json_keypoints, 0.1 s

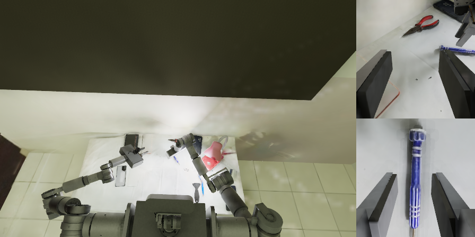R 536 6 53, 17 13 -98, 58 -82 -1, 23. L 497 209 188, 59 -64 -49, -73 -68 0, 32. Camera -80 -19 1435, 57 0 -82, 3 -100 2
{"right": {"points": [516.0, -10.2, 170.6, 523.6, 23.1, 53.6, 548.4, -12.0, 53.1]}, "left": {"points": [425.7, 285.5, 247.6, 477.9, 191.5, 188.4, 516.1, 227.1, 188.5]}}

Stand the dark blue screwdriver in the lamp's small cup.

{"right": {"points": [511.9, -13.7, 158.9, 519.3, 20.8, 41.9, 545.3, -17.9, 41.4]}, "left": {"points": [425.7, 285.5, 247.6, 478.1, 191.6, 188.2, 516.1, 227.2, 188.4]}}
